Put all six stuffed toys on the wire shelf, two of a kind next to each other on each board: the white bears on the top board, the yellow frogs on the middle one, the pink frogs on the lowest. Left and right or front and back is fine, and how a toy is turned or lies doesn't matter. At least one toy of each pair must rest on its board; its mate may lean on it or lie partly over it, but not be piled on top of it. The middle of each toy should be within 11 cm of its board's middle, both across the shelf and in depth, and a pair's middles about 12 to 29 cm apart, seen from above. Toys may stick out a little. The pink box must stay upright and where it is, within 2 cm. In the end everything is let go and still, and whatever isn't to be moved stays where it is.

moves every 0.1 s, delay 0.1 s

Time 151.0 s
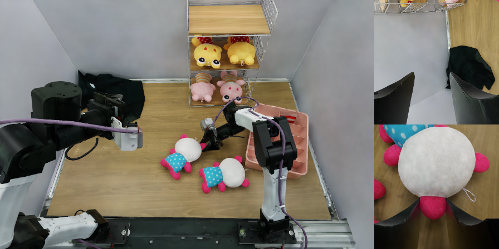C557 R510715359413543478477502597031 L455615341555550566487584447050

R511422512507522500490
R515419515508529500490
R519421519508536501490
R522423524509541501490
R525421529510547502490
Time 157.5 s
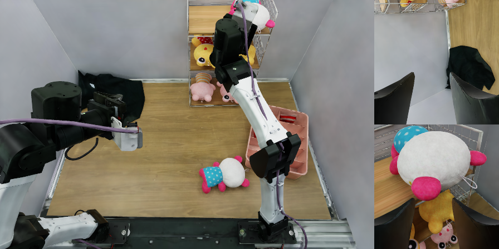C557 R543616418551498586585512449053 L455615341555550566487584447050

hold
hold
hold
R499501498 L502502500499499500500
R498501497 L504504500499498499500
R496500492 L514513499496494495500
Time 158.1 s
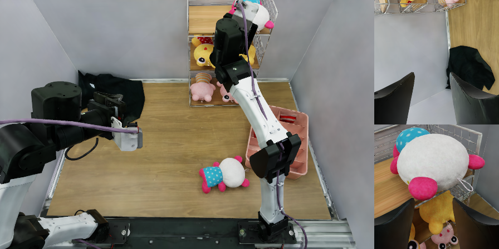C557 R543615417551498586585512449053 L456615341557550566487584447050

R493500488 L523522499493488492500
R489500482 L538538496489480485500
R484499477 L547546494487472480500
R484498473 L553554492486465475500
R486498471 L555555492487459472500
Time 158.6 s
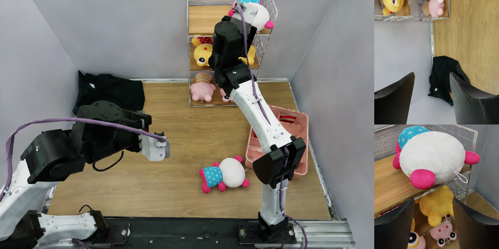C557 R540614411550498587586511451053 L473631334554555564501575434050

R489499475 L555557493488456469500
R492501478 L555559492490456468500
R493503486 L553562490491457467500
R494506491 L552562488493458466500
R495507496 L551565486494459466500
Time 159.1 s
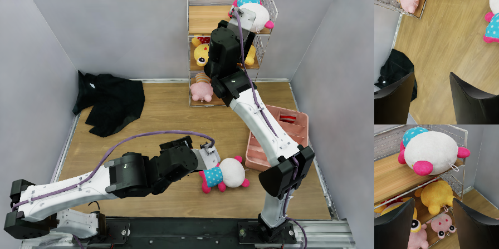C557 R537611403550497586586513451053 L497657326540555574547557432050

R495509498 L550567486495461466500
R496509499 L548570485496462466500
R496508499 L546572486496463466500
R495507499 L543572486497465467500
R495506500 L542568487498467466500
